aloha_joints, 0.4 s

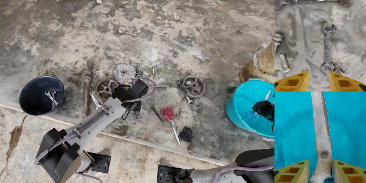R joints -46 123 106 -45 -7 -17, 383 -594 115, 42 -24 -88, -47 -88 3, 26. L joints -31 101 74 -53 -4 -29, 313 55 86, 20 -3 -98, -4 -100 2, 23. Camera 147 1 753, 34 6 -94, 16 -99 0
[-0.547, 1.756, 1.296, -0.929, -0.075, -0.503, 0.25, -0.803, 2.145, 1.854, -0.793, -0.117, -0.292, 0.28]

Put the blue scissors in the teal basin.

[-0.594, 1.808, 1.299, -0.870, -0.113, -0.554, 0.26, -0.818, 2.192, 1.733, -0.670, -0.144, -0.295, 0.00]
